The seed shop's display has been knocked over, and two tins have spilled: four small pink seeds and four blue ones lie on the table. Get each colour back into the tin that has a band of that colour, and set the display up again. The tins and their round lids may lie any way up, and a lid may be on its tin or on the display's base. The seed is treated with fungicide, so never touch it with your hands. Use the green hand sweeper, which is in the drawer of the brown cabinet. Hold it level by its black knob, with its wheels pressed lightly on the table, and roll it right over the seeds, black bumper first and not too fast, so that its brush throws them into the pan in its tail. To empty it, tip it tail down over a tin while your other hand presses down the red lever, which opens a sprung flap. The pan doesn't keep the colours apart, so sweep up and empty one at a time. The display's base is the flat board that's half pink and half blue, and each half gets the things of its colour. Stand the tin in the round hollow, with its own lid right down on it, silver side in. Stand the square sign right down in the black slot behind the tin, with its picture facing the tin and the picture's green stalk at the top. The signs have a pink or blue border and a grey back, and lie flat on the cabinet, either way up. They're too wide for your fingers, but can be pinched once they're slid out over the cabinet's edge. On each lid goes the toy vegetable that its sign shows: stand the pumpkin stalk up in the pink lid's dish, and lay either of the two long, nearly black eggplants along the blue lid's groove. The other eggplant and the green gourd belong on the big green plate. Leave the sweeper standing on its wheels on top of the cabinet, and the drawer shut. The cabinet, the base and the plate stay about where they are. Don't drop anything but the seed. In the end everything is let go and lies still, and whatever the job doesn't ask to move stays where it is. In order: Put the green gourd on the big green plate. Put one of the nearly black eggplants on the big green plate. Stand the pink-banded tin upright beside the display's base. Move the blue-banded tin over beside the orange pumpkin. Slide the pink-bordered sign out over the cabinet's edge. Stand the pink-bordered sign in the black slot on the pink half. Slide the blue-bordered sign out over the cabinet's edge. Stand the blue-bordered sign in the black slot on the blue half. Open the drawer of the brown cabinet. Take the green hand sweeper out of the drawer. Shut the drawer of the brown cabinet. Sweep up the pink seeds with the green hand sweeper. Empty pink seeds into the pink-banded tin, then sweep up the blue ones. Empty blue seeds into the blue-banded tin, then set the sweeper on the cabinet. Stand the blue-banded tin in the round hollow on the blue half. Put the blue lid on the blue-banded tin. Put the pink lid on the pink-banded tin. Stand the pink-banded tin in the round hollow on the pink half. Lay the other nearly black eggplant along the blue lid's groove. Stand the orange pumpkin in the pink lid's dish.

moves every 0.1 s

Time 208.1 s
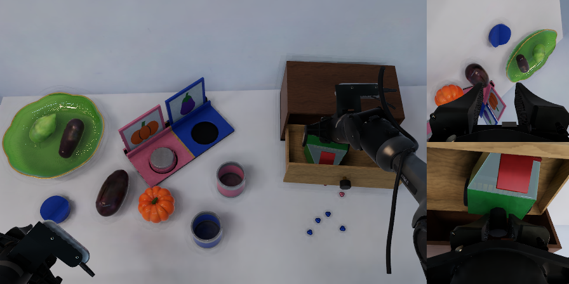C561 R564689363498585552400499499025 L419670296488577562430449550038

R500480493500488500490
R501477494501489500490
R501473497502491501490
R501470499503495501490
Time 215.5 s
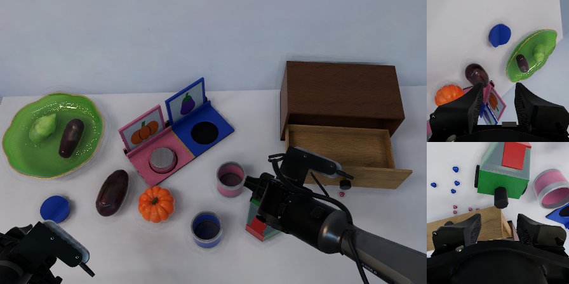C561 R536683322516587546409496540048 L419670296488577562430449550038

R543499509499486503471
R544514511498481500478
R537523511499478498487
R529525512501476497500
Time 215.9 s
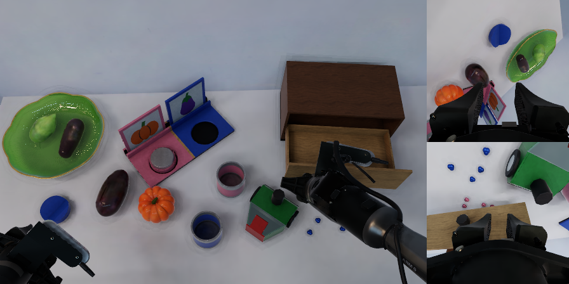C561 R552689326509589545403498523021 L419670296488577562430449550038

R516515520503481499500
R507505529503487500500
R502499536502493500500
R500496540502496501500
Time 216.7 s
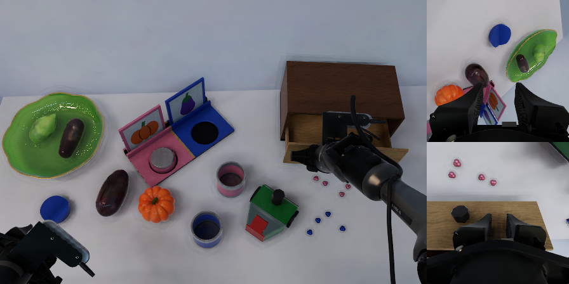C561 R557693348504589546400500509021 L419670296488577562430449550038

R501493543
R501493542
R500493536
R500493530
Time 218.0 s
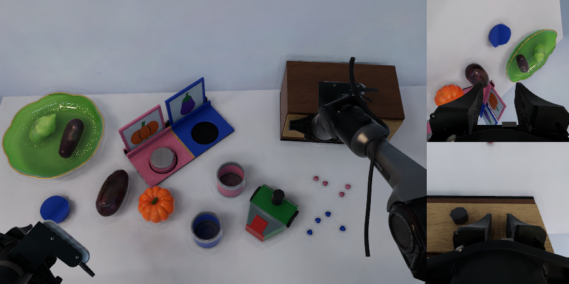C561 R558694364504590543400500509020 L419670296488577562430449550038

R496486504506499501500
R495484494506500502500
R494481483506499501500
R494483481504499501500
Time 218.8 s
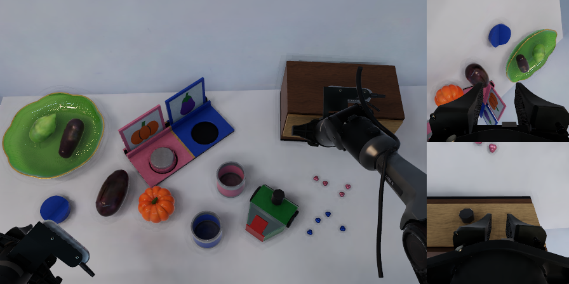C561 R558690360503588547400499509020 L419670296488577562430449550038

R495495496
R495495496
R495494496
R496495498
R498497498
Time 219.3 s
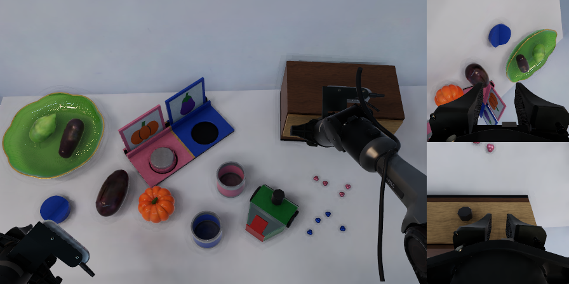C561 R557689359503588548400498508020 L419670296488577562430449550038

R499500498
hold
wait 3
R498500497499497500500
R496499495498495499500
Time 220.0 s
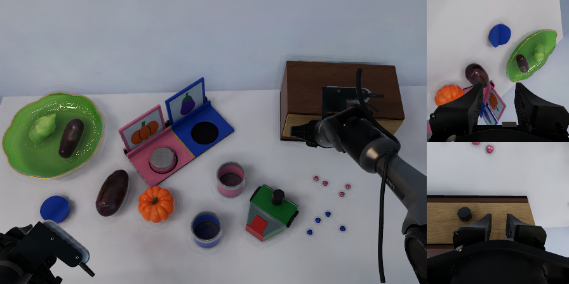C561 R557689359502588548400499507020 L419670296488577562430449550038

R490498487495486498500
R486497481492479497500
R481497473490469497508
R477496469489464498508
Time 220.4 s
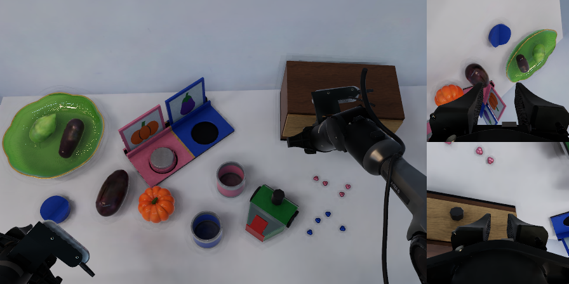C561 R552687353494591541402501482025 L419670296488577562430449550038

R475496467490459500512
R475496466491458502508
R475498467494457503511
R477499468495457504508
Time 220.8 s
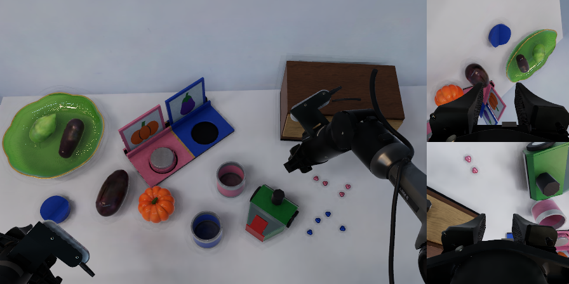C561 R543686343476594526421497439039 L419670296488577562430449550038

R478501469497457505511
R479503470499457506508
R480506472501457507506
R481507473502457508500
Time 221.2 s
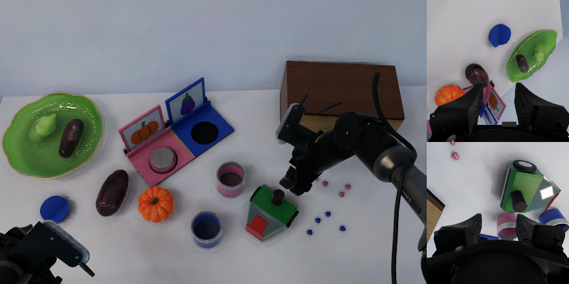C561 R535686335462592510459493409049 L419670296488577562430449550038

R483509476503460509500
R485512478503462509500
R489514483503469508500
R492513487503474508500
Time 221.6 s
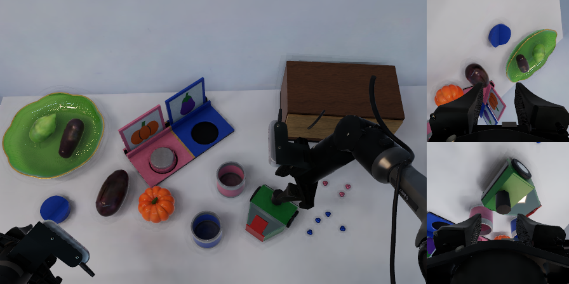C561 R530689329453588498499498400050 L419670296488577562430449550038

R495510491502482506500
R497508493500488505500
R499506495499494503500
R500505496497497503500
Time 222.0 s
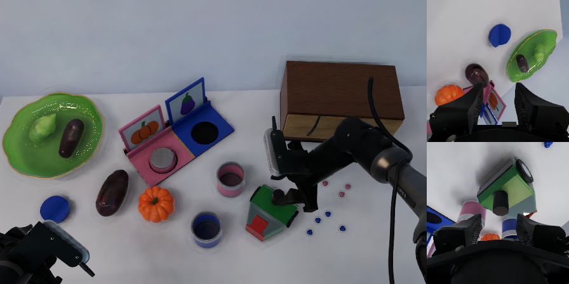C561 R529690327450586495513502401050 L419670296488577562430449550038

R500504497497499502500
R500504497497500502500
R500504497497500502500
R500503497497500501500
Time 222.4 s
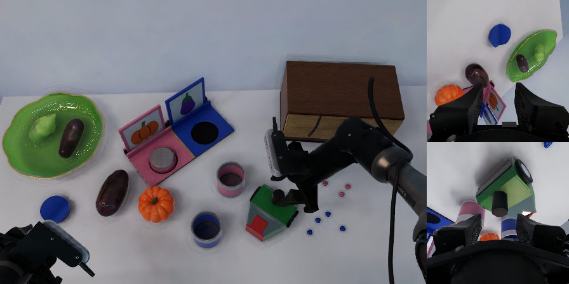C561 R529690327449586494513501401050 L419670296488577562430449550038

R500502498
hold
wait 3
R500504501
R500508501
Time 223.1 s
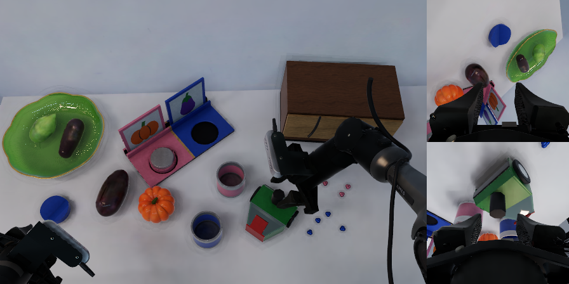C561 R529691326449585492513498401050 L419670296488577562430449550038

R500515501
R500520502
R500519503
R500515504
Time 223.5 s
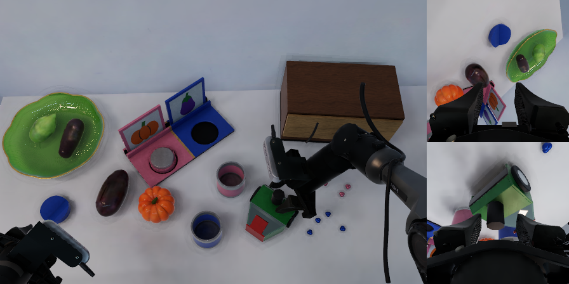C561 R528697326448585490513497401050 L419670296488577562430449550038

R500508504
R500504503
R500502503502500500460
R500502502502500500460
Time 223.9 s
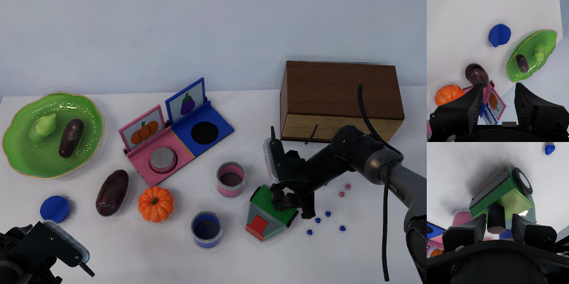C561 R528698326448585491513497401030 L419670296488577562430449550038

R500502503502500500473
R501502502502500499486
R501502502502500499486
R500501501502500499486
R500501501
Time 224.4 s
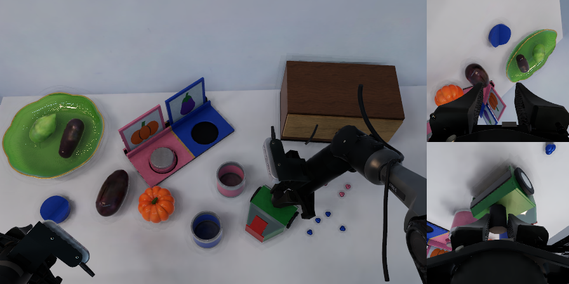C561 R528698326448585491513498401024 L419670296488577562430449550038

hold
hold
hold
hold
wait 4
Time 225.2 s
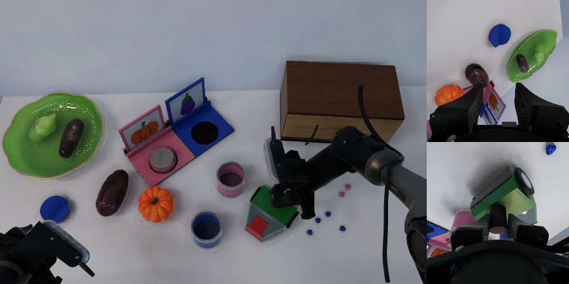C561 R528698326448585492513498401024 L419670296488577562430449550038

R501498501
R501494501
R501485500
R500477499
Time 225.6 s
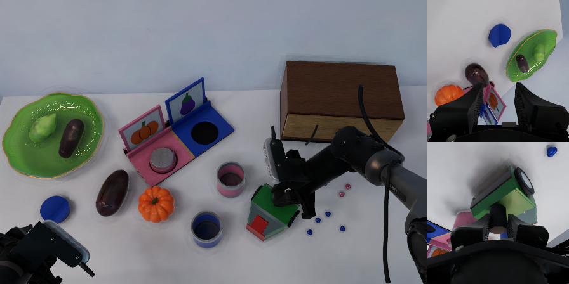C561 R529698327449586493513500401024 L419670296488577562430449550038

R502469500498504500490
R503463500498508499490
R512464504497520497490
R521467509497531494490
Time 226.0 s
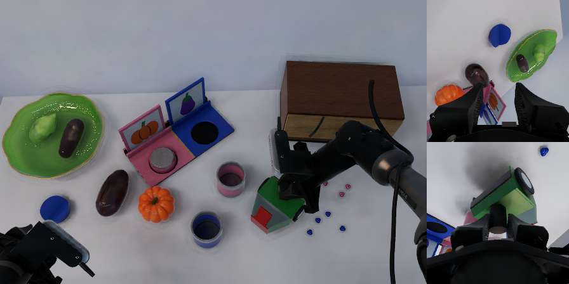C561 R532691329454589500501500400024 L419670296488577562430449550038

R528474517499540494490
R533479524501545494490
R531485528502547498490
R526488528503548501490
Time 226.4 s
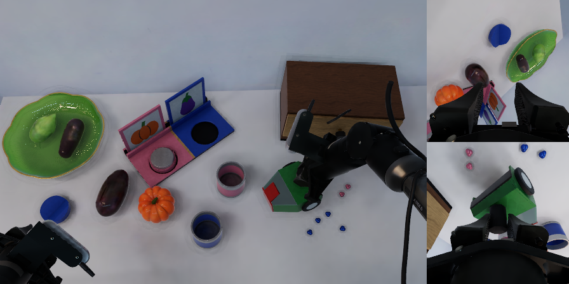C561 R543688336467592520456503410024 L419670296488577562430449550038

R519491528503548505490
R514493529504548508490
R510496529506545509490
R508501529507542510490
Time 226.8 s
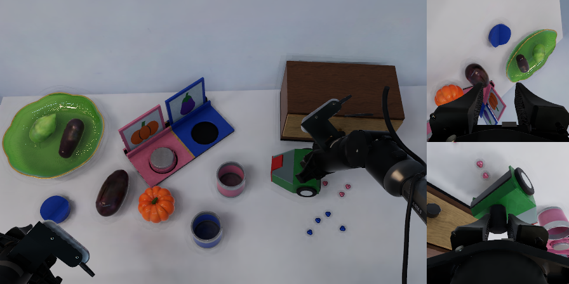C561 R549689345478590539417504444024 L419670296488577562430449550038

R505504524506534509490
R503504519506527508490
R501500513505519506490
R500496510504513505490
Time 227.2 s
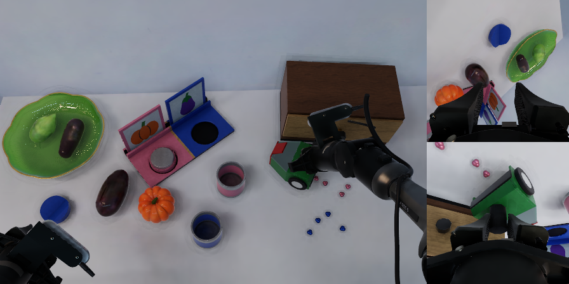C561 R551694349485587548405500470024 L419670296488577562430449550038

R500493507503508504490
R499491506502504503490
R499491505502503502490
R499491504502502502490
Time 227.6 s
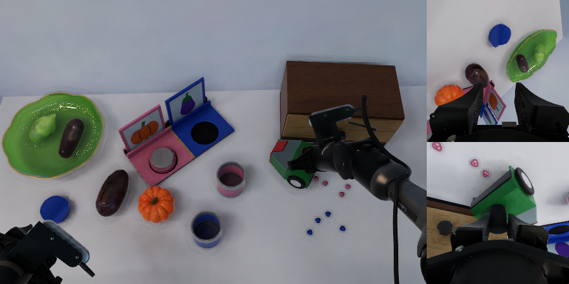C561 R551694349486586549404500473024 L419670296488577562430449550038

R499491504502502502490
R499491504
R499492504
R499492504
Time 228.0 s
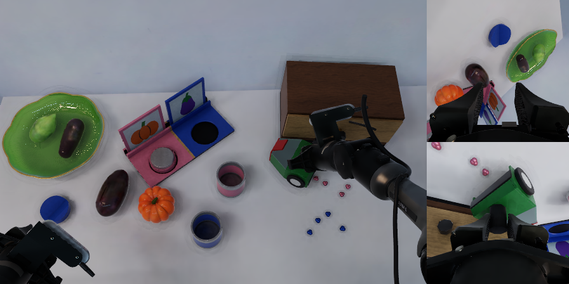C561 R551693350486586550404499474024 L419670296488577562430449550038

R499493502
R499496501
hold
hold
